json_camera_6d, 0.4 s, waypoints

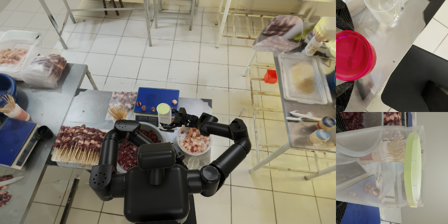R -54 37 1403, -91 -11 40, 31 -82 48, 90. L 41 342 1333, 2 50 87, -87 43 -23, 85. Camera 1427, -1 -51 -86
{"right": {"position": [-0.054, 0.037, 1.403], "rotation": [-0.279, -0.563, -0.778, 0.310, -0.820, 0.481], "gripper": 0.090}, "left": {"position": [0.041, 0.342, 1.333], "rotation": [0.485, 0.755, -0.441, -0.874, 0.430, -0.226], "gripper": 0.085}}

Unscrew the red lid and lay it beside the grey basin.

{"right": {"position": [-0.054, 0.037, 1.403], "rotation": [-0.280, -0.563, -0.778, 0.311, -0.820, 0.481], "gripper": 0.049}, "left": {"position": [0.041, 0.396, 1.408], "rotation": [0.486, 0.751, -0.447, -0.874, 0.421, -0.242], "gripper": 0.044}}
